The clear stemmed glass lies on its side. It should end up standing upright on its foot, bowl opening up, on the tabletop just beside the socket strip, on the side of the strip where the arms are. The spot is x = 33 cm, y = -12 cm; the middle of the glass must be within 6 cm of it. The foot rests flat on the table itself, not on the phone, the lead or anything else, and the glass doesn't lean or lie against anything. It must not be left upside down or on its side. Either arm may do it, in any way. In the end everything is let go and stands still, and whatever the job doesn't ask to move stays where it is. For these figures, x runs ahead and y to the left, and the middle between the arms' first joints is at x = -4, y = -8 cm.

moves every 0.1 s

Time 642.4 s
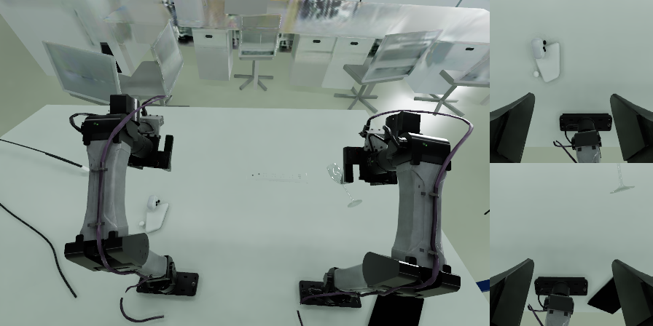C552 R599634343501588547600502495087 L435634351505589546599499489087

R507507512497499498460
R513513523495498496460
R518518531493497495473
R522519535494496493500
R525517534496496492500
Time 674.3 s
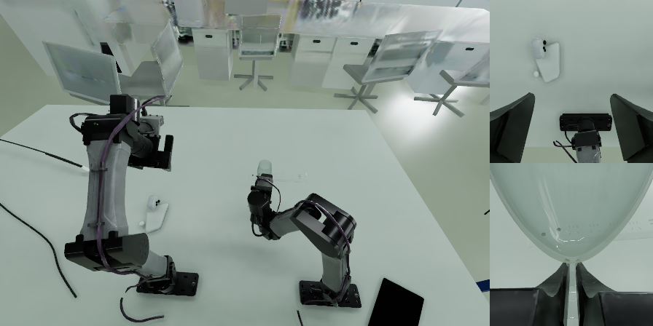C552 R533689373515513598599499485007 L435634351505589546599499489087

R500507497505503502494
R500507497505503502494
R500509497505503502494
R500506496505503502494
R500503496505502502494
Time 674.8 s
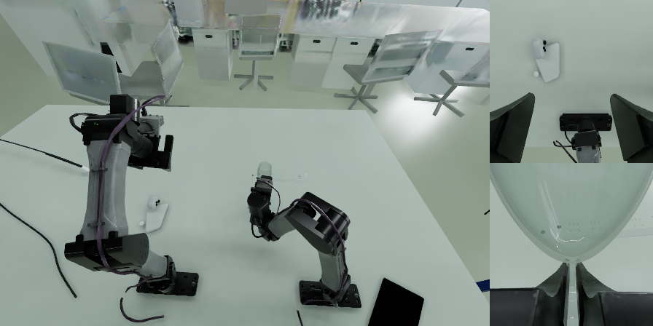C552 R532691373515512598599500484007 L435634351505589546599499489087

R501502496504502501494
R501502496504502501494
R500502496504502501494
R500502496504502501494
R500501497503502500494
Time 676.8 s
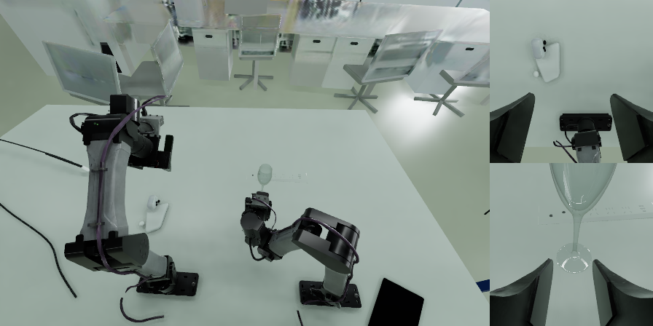C552 R527683353514507599599501486044 L435634351505589546599499489087

R503479485500503502500
R509497497498504499500
R508502501498503498500
R506499502
R505498502
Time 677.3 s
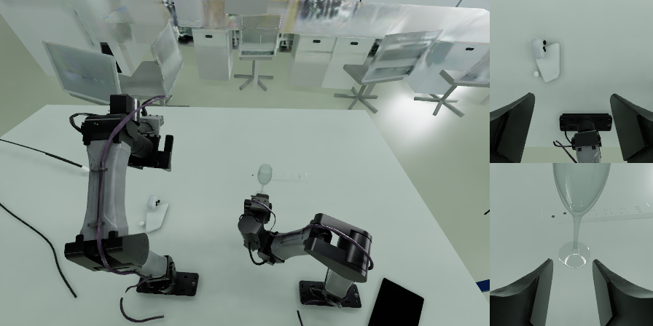C552 R527681350515508599599499485044 L435634351505589546599499489087

R504497502
R503495502
R502494502
R501495502
R500497501
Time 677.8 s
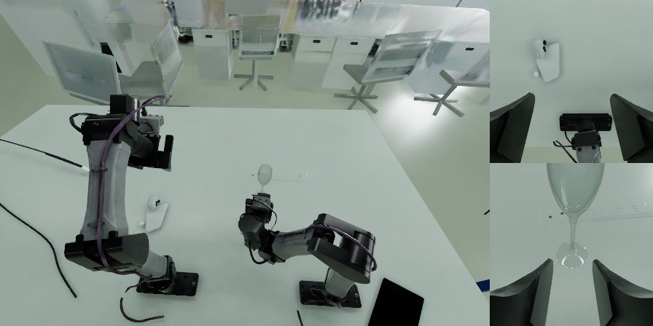C552 R528681351516508598599500483044 L435634351505589546599499489087

hold
hold
hold
hold
hold
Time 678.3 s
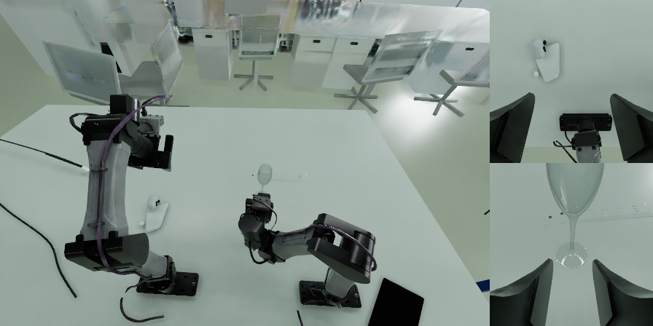C552 R528681351517508598599500483044 L435634351505589546599499489087

hold
hold
hold
hold
hold
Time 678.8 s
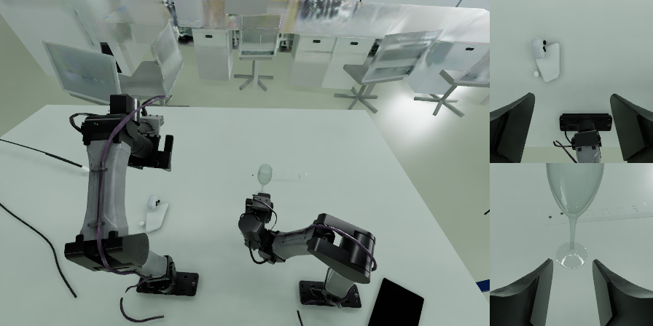C552 R528681351517508598599500483044 L435634351505589546599499489087

hold
hold
hold
hold
hold
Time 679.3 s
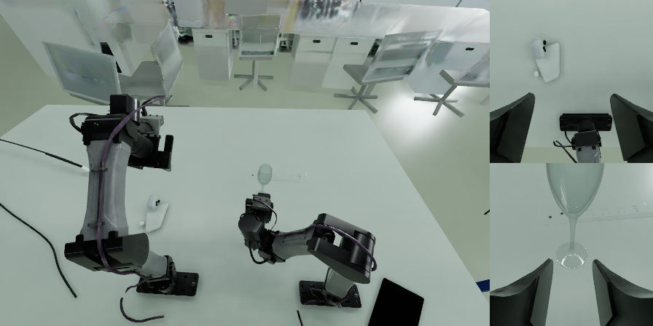C552 R528681351517508598599500483044 L435634351505589546599499489087

done
